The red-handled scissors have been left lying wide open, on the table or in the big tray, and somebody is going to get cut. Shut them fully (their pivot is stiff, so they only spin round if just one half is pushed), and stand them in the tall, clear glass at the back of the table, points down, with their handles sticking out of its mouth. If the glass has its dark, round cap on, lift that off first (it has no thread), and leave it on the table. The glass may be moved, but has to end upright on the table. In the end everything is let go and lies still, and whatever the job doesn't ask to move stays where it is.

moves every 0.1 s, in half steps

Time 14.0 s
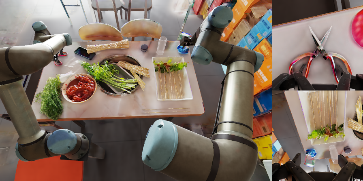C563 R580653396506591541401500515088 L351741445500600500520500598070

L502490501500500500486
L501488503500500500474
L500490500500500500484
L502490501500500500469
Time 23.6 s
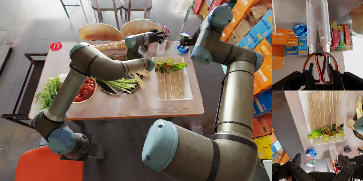C563 R580653396506591541401500515088 L559691466581524553447494585036

L452478470
L434464457500500500535
L426454450500500500535
L427442453500500500540
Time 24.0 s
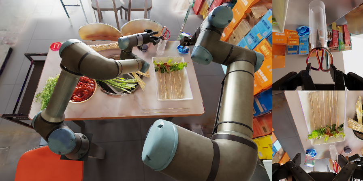C563 R580653396506591541401500515088 L547685458581525553447494585054

L437440460501500498540
L458450472503500499527
L471464481503500499515
L488480492
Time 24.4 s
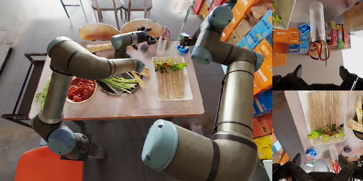C563 R580653396506591541401500515088 L539678453581524553447493585088

L493488496
L498496499
hold
hold
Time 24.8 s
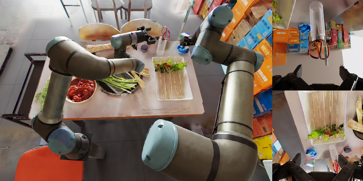C563 R580653396506591541401500515088 L539677453581524553447493585088

hold
hold
hold
hold
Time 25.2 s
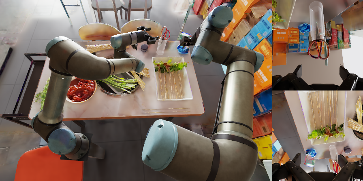C563 R580653396506591541401500515088 L539677453581524553447493585088

hold
hold
hold
hold
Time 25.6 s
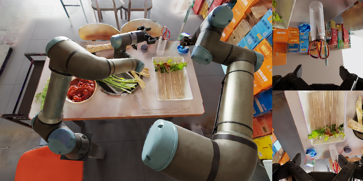C563 R580653396506591541401500515088 L539677453581524553447493585088

done
